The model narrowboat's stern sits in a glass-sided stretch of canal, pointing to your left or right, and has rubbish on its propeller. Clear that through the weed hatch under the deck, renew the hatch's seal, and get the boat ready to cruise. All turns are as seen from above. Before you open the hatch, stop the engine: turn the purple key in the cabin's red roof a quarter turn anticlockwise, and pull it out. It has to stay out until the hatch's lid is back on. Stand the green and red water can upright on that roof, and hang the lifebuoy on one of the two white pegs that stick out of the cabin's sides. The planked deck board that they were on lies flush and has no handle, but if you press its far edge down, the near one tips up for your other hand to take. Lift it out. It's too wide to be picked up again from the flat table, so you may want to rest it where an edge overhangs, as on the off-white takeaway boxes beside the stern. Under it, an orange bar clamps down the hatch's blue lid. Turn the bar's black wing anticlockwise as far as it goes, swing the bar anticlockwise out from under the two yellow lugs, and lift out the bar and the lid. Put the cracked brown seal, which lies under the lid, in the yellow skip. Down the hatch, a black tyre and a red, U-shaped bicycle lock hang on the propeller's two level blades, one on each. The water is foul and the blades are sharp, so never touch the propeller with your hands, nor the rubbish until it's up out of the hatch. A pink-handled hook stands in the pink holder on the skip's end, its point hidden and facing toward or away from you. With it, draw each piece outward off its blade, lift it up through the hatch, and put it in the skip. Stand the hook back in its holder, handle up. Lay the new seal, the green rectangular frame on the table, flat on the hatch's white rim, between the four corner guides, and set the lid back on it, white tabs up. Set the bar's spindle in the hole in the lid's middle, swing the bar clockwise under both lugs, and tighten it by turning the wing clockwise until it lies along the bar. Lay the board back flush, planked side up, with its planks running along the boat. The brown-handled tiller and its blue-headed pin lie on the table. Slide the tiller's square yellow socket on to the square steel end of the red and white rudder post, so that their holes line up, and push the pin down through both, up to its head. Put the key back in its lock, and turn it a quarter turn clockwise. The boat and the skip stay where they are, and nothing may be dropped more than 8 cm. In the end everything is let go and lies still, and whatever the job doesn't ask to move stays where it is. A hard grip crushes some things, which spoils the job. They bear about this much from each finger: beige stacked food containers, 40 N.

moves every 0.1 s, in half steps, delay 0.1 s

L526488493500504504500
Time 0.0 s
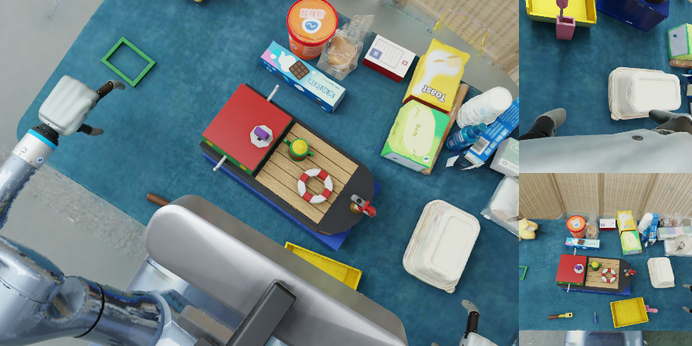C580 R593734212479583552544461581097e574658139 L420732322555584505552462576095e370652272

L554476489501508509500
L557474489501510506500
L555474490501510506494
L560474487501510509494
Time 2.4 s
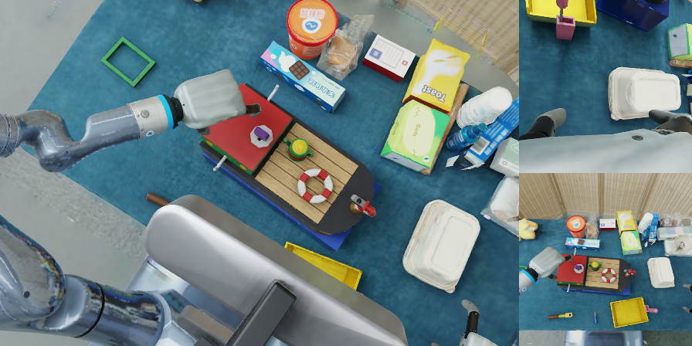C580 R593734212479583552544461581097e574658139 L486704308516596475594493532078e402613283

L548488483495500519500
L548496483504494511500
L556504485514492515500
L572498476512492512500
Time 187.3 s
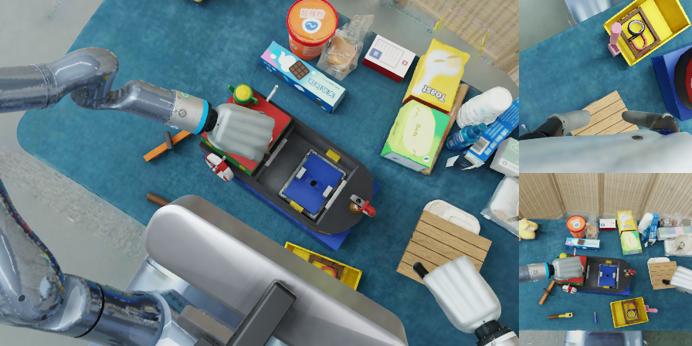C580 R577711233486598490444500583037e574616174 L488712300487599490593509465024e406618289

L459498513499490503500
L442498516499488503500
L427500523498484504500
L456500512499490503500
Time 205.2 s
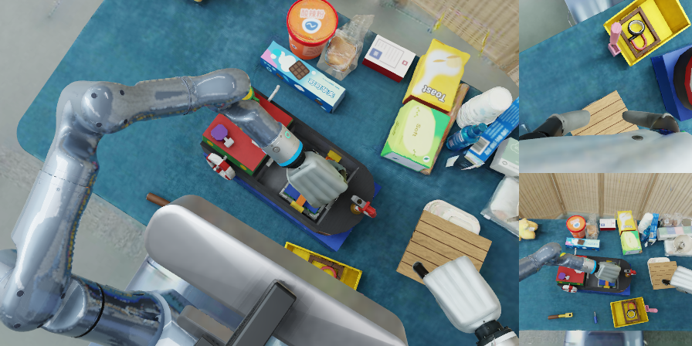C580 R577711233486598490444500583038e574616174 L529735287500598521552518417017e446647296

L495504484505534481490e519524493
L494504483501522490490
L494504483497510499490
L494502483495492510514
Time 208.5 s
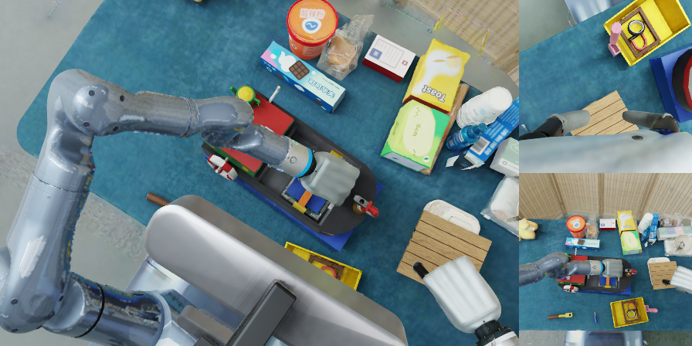C580 R577711233486598490444500583038e574616174 L528733283473596494586521453018e446636294

L498504504497492495493
L499506505494482490493
L500506507490476487500
L499506510492476486500
L500508512492476486511
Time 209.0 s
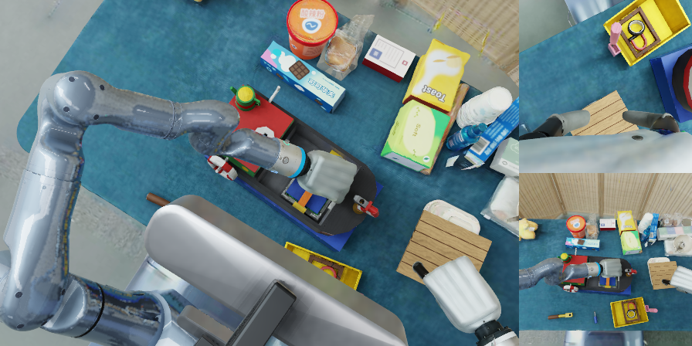C580 R577711233486598490444500583038e574616174 L529733283484598486592510463012e437645298

L501510513493476488511
L498510513496484493496
L498506501497494499500
L498504501500500500488
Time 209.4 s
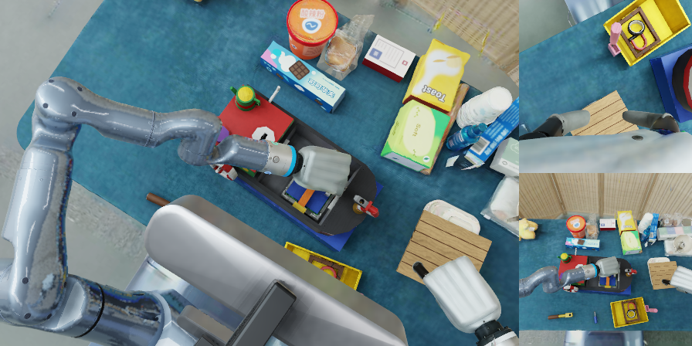C580 R577711233486598490444500583038e574616174 L529734285491598481596503473013e428657300

L498504501501500502488
L498504501500500500493
L498504501500500500493
L498504501500500500493
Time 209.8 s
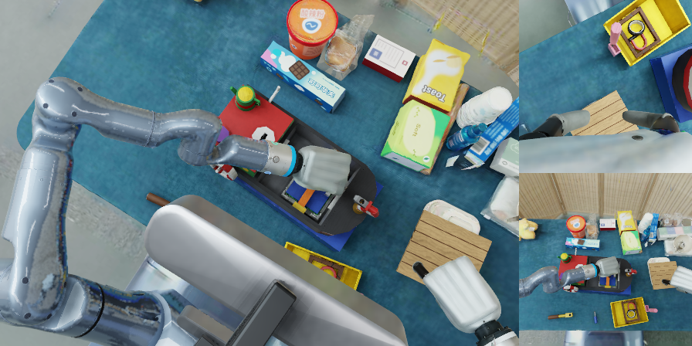C580 R577711233486598490444500583038e574616174 L529734285491598481596503473011e428658300

L498502501501492502493
L499502503501486502494
L498502504499482503494
L498502504499482503494
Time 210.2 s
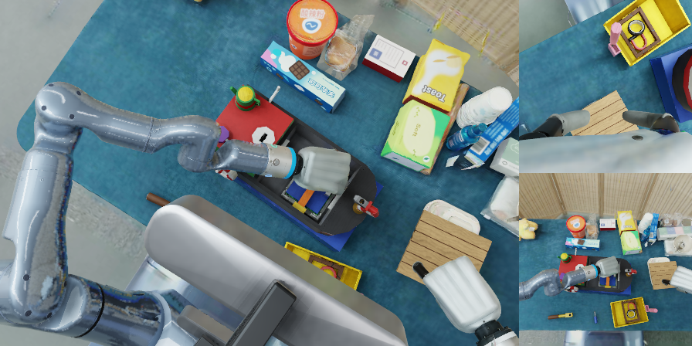C580 R577711233486598490444500583038e574616174 L529734285492598481598504480011e426664299

L498502504499480503494
L498502504501480502494
L498502504501478502494
L498502504501476502494
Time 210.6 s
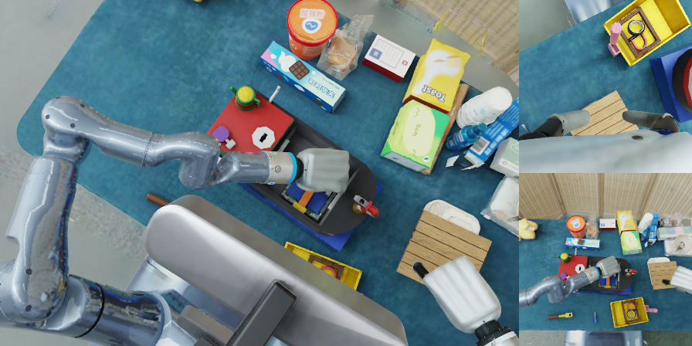C580 R577711233486598490444500583038e574616174 L529734285494598480600505494011e426673296

L498502504500474504494
L497504502499470505494
L497504502500466507494
L496506500501466509494
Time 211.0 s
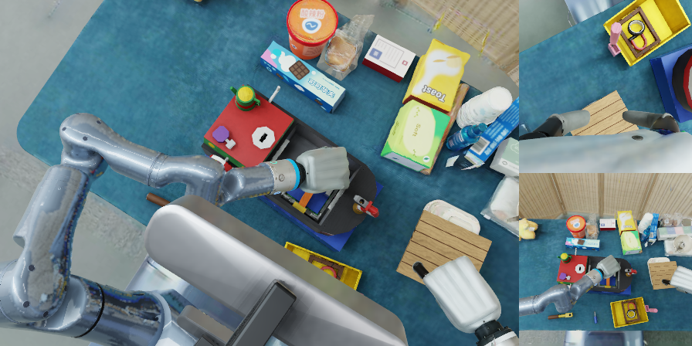C580 R577711233486598490444500583038e574616174 L529734284496597478599508515011e432681291

L497506502499464510494
L497506502499464510494
L496506500500494504494
L495504499501524497494
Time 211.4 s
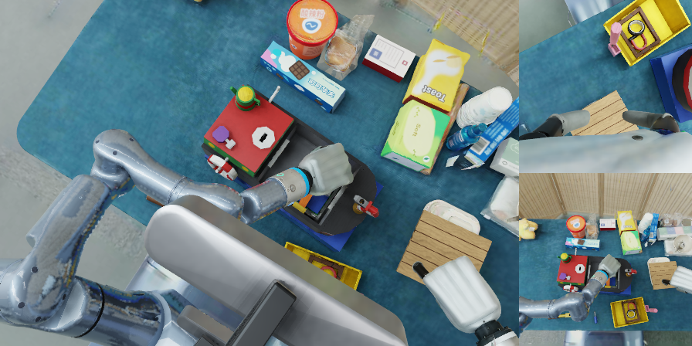C580 R577711233486598490444500583038e574616174 L529735284495597478595511528011e437683289

L496504500499534494494e442472532
L498502501499534494494e448466529
L498502501500530496494
L499502503500528496494
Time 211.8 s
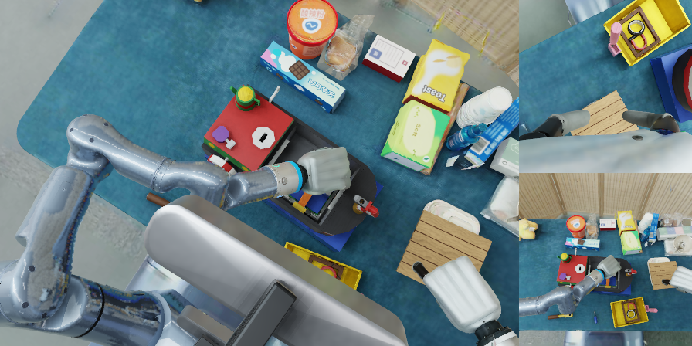C580 R577711233486598490444500583038e574616174 L529735284494598479599507507011e430678293

L499502503498526497494
L499502503498522497494
L498502501499520498494
L498502501499520498494
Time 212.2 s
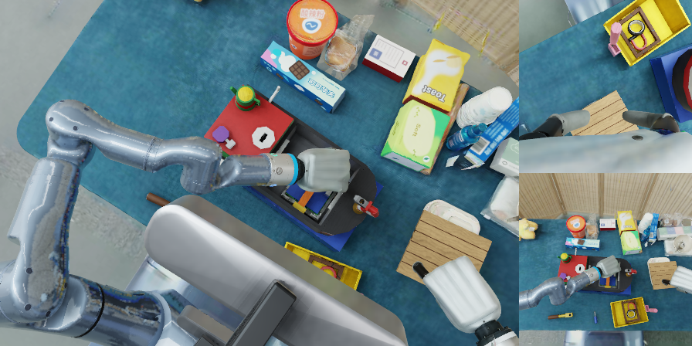C580 R577711233486598490444500583038e574616174 L529734285493598480599505490011e426670297

L498504501499520498494
L499504498499520498494
L499504498500510500494
L499504498
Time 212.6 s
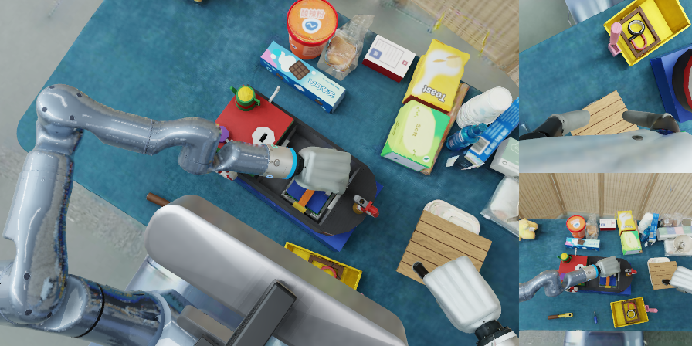C580 R577711233486598490444500583038e574616174 L529734285492598480598503478011e426663299

L497504499
L499504498
L499504498
L499504498
L499504498
L499504498
L499504498
L499504498
L499504498
L499504498
L499504498
L501504497500506500494
L503504498500510500494
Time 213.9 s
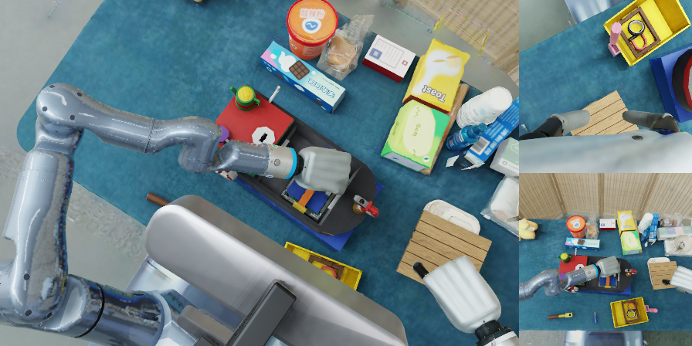C580 R577711233486598490444500583038e574616174 L529734285492598480597503476011e427661299

L503504498501506502494
L503504498
L503504498
L502504499
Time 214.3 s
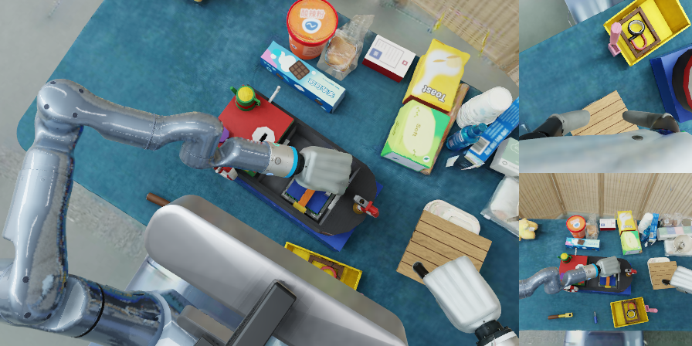C580 R577711233486598490444500583038e574616174 L529734285491598481597504475011e429658300

L502504499
L502504499
L502504499
L502504499
L502504499
L502504499
L502504499
L502504499
L502504499
L502500499500504500494
L500496500500508500494
L499496498500506500494
L499496498
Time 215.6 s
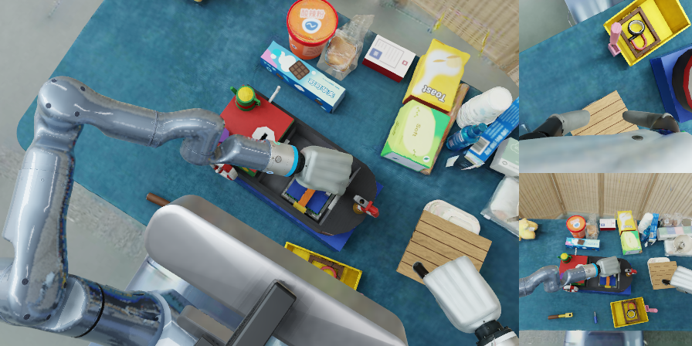C580 R577711233486598490444500583038e574616174 L529734285490598481596504472011e429656300

hold
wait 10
L502496499500492500493
L502498499500480500493
L502498499500474500493
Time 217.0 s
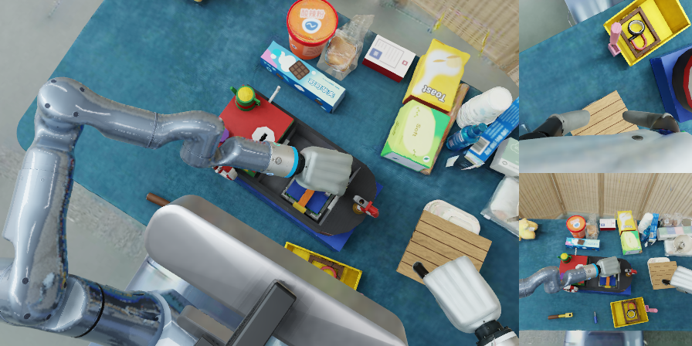C580 R577711233486598490444500583038e574616174 L529734284491598481597505478011e429661299

L502498499501474502493
L503498501499474503493
L501498502498474501493
L501498502500476500493
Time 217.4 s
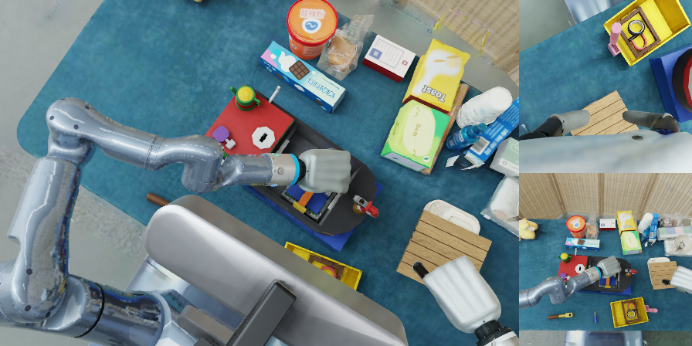C580 R577711233486598490444500583038e574616174 L529734284493598479600507499011e428674295

L501498502501476502493
L503498501500494500493
L503498501501512497493
L502496499500520496493
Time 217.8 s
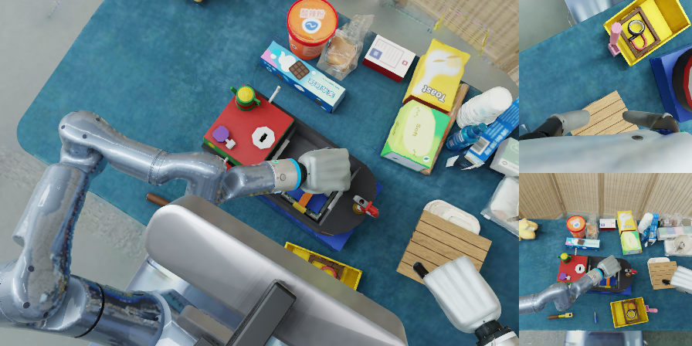C580 R577711233486598490444500583038e574616174 L529734284493598480600507501011e428677294

L500496500500522496493
L502496499498520497493
L502496499498520497493
L502496499500512496493
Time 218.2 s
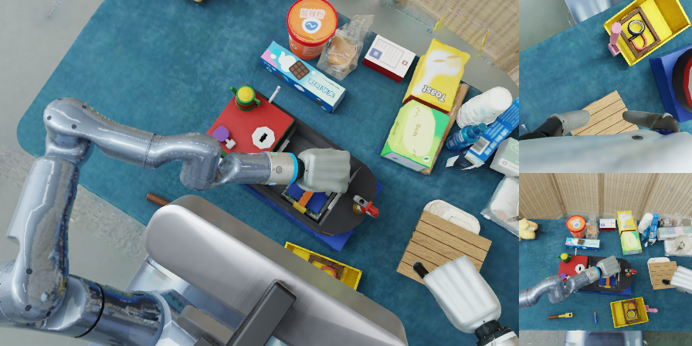C580 R577711233486598490444500583038e574616174 L529734285493598480599505486011e426671297

L502496499
hold
L502498499
L502498499
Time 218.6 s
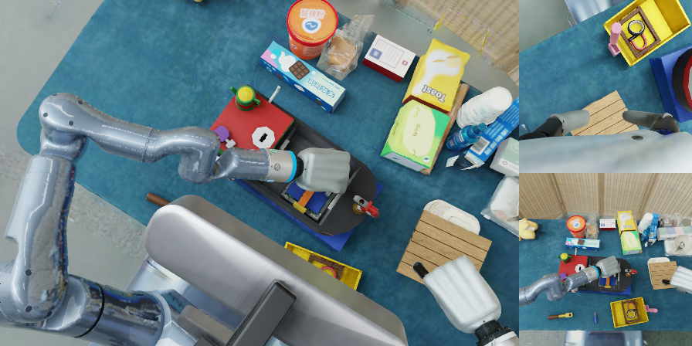C580 R577711233486598490444500583038e574616174 L529734285493598481599504485011e426667298

L502496499
L502498499
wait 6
L503498498500508500493
L503498498500514500493
L502498499500518500493
L503498498500518500493
L503498498500510500493
